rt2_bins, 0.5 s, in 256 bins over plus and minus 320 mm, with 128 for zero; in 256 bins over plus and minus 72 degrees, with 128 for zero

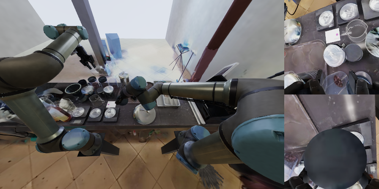R 284 165 233, 28 55 -79, -91 41 -4, 85. L 573 440 335, -26 -38 -89, 12 90 -42, 51. Camera -115 -1 755, 64 -3 -77, -3 -100 2

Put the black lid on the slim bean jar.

0 151 129 171 194 112 103 50 102 85 151 92 145 110 106
